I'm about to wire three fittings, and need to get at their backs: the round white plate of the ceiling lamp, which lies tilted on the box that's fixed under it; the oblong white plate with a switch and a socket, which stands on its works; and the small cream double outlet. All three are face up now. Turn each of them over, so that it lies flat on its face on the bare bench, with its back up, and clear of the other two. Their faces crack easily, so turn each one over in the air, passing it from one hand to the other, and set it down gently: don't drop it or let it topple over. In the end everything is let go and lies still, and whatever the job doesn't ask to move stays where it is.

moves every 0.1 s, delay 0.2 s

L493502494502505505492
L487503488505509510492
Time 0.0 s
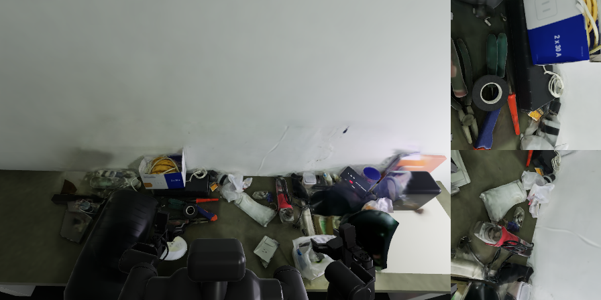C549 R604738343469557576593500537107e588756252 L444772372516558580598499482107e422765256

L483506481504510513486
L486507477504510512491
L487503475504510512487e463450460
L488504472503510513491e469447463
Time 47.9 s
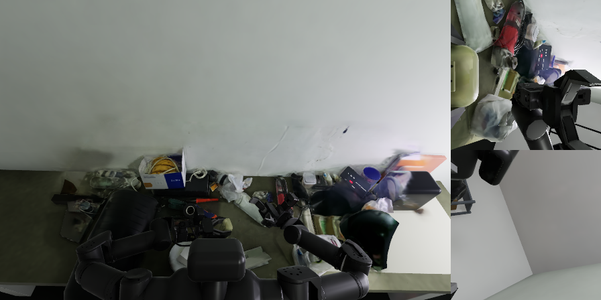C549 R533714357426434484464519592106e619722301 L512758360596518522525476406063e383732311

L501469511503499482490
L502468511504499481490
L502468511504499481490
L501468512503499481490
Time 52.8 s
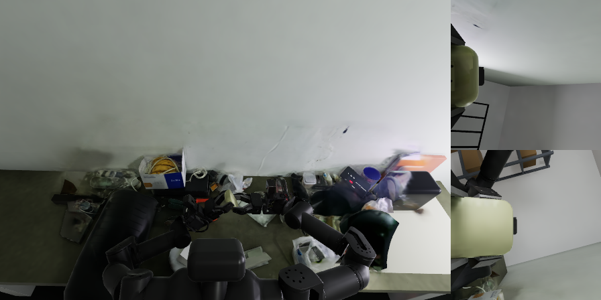C549 R512727370401492494492526596065e619714308 L514716374578442522507474404063e403750314

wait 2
L500500500500500500529
L500500500500500500529
L500500500500500500525
L500500500500500500508
hold
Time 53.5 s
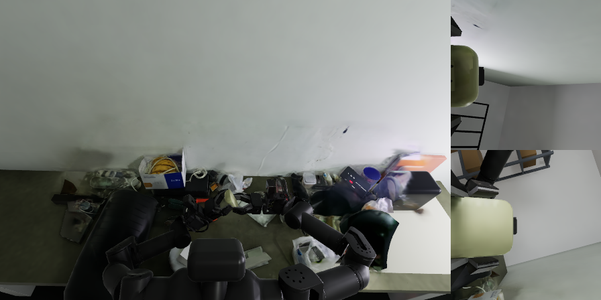C549 R512727370401492494492526596065e619714308 L514716374578442522507474404087e403750314

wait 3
L489509496
L478518492
L482517495
L484497495
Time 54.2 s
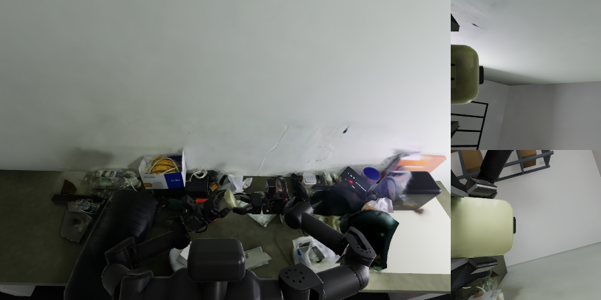C549 R512727370401492494492526596065e619714308 L511718373578441521507474404091e401749313

L481480493
L481471493
L484467494
L491479496
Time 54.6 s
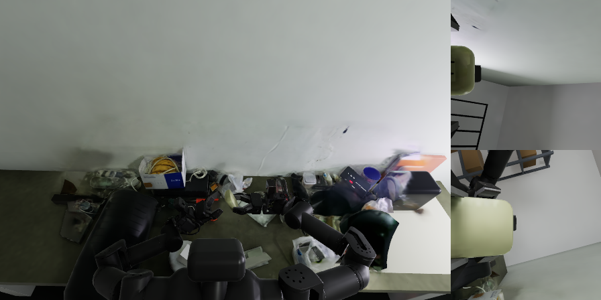C549 R512727370401492494492526596065e619714308 L503715371578441523508473404091e394746310

L497493498
hold
hold
hold
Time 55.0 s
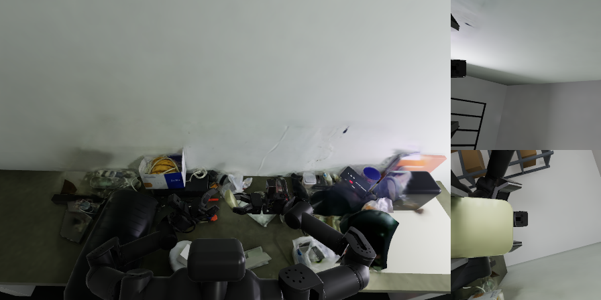C549 R512727370401492494492526596065e619714308 L500708370578441522507474404091e390742309

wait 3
R496507497500499498490e499501502
R486525488499496491490e496502507
R474548477499492482490e492504513
R469566467501489475490e488505519
R474579464505488470490e485504522
R484586467509488466490e482503525
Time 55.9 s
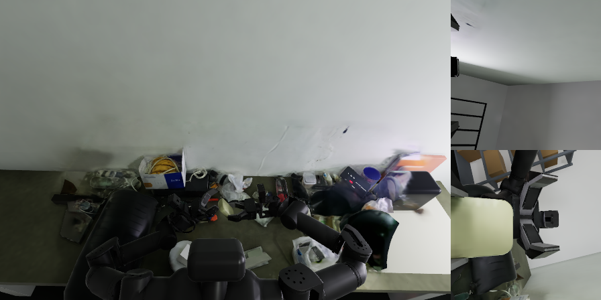C549 R505742364402512487491529595065e617715311 L500708370578441522507474404091e390742309

R497586475513489464490e480501526
R508577487516490466490e480498525
R516563500518491470490e481497523
R519547510519493475490e483496520
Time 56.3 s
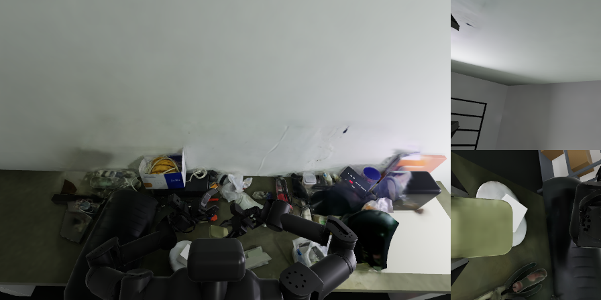C549 R501779354424561479489520597065e611716321 L500708370578441522507474404091e390742309

R516531513516495481490e487496515
R509516508510497489490e492497509
R502505502504499497490e497498504
hold
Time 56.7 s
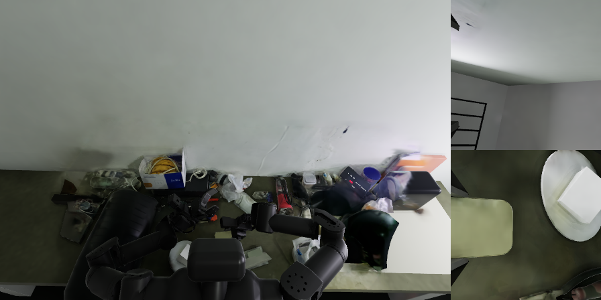C549 R509797358451587491485502599065e605715328 L500708370578441522507474404091e390742309

hold
hold
hold
R500501500
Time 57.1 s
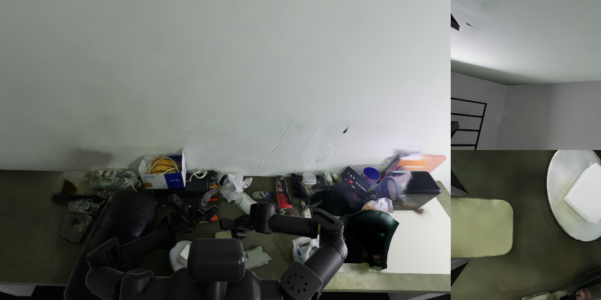C549 R509797358452588493485500599065e604714329 L500708370578441522507474404091e390742309

hold
R500502500500499499490
R500503501
R500503501
R501504501
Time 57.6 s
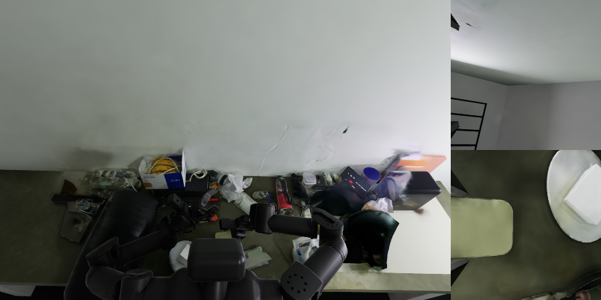C549 R509798358453588492484500599065e604714329 L500708370578441522507474404091e390742309

R500504500
R500504500
R500502499
R500502500
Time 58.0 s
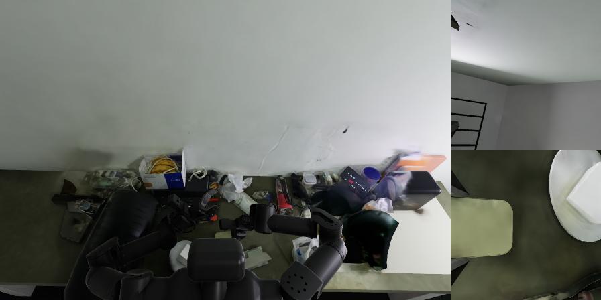C549 R509799358453588492484500599065e604715330 L500708370578441522507474404091e390742309

R500503500
R500503500
R500503500
R500503500
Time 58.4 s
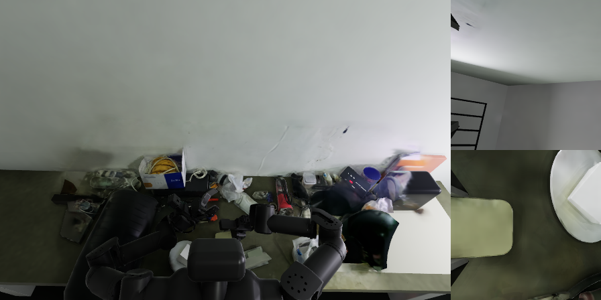C549 R509799358453588492484500599065e603715330 L500708370578441522507474404091e390742309

R500503500
R500503500
R500503500
R500503500
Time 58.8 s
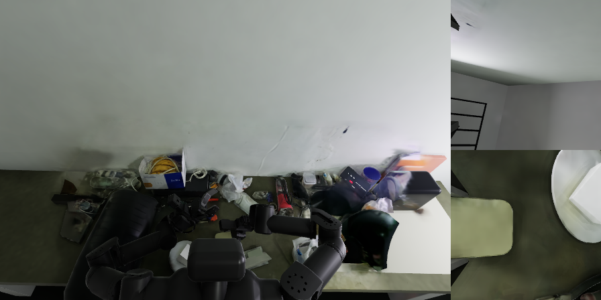C549 R509800358453588492484500599065e603715330 L500708370578441522507474404091e390742309

R500503500
R500503500
R500500500
hold
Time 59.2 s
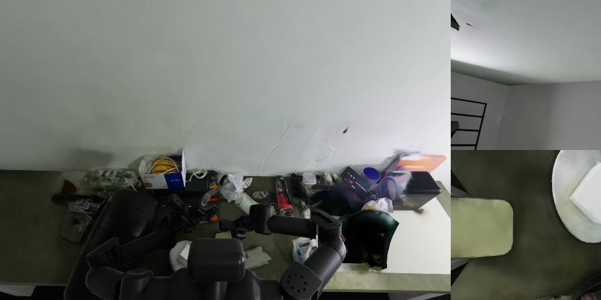C549 R509801358453588492484500599065e603716329 L500708370578441522507474404091e390742309

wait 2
R500501500500500500526
R500501500500500500526
R500500500500500500522
R500500500500500500507
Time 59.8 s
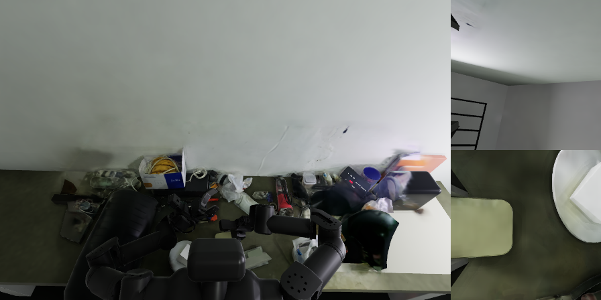C549 R509801358453588492484500599075e603716329 L500708370578441522507474404091e390742309

hold
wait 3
R508483502
R516466503
R515455507501500500506
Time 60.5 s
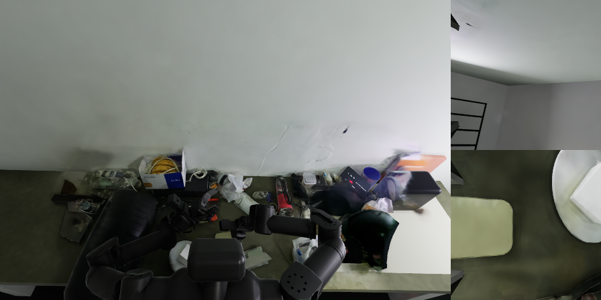C549 R509800358453588492484501599089e604715329 L500708370578441522507474404091e390742309

R509453505501500501506
R506452504502500501510
R507452504501500500507
R506452504501500500510
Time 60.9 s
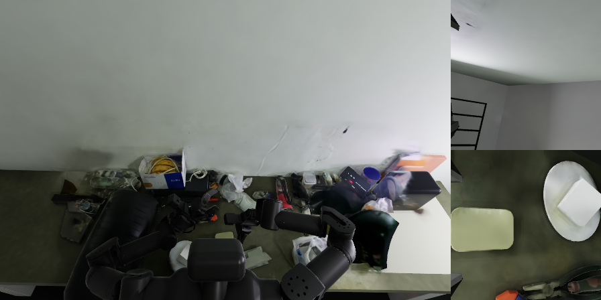C549 R515783358453588491484501599095e609707326 L500708370578441522507474404091e390742309

R506452506502500500507
R503471504
R501489503
hold
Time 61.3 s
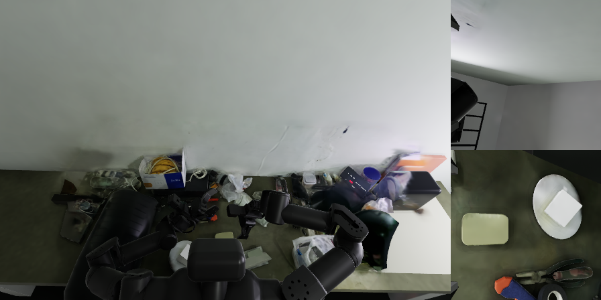C549 R517766359453588491483501599105e612699324 L500708370578441522507474404091e390742309

hold
hold
hold
hold
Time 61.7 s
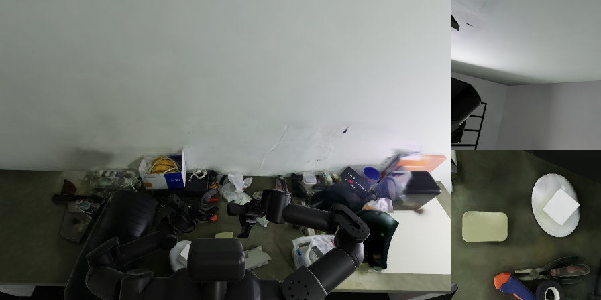C549 R517764360453588492483500599106e613698324 L500708370578441522507474404091e390742309

hold
hold
hold
hold
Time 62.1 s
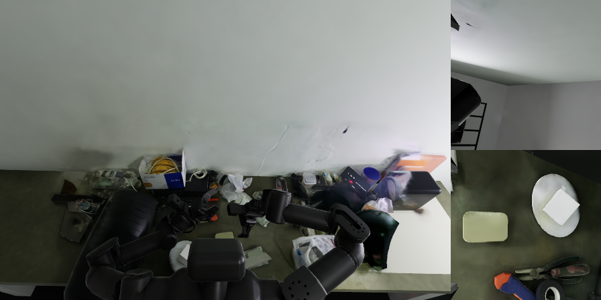C549 R517764359453588492483500599106e613698323 L500708370578441522507474404091e390742309

hold
hold
hold
hold
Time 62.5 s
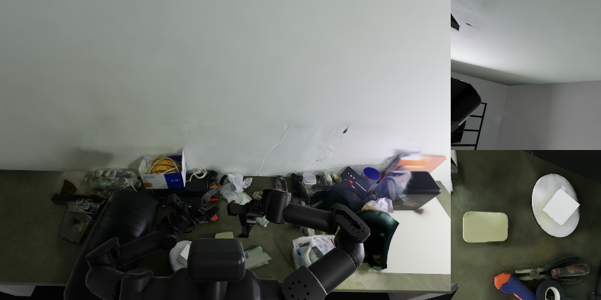C549 R517764359453588492483500599106e613698323 L500708370578441522507474404091e390742309

hold
hold
hold
hold
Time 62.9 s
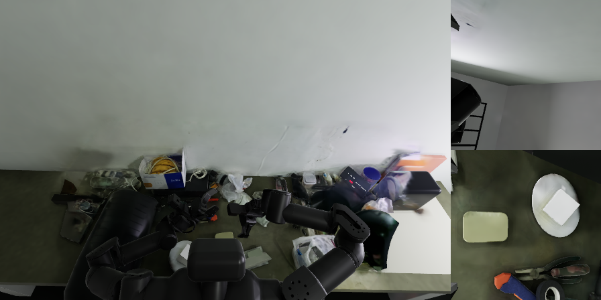C549 R517764359453588492483500599106e613698323 L500708370578441522507474404091e390742309

done
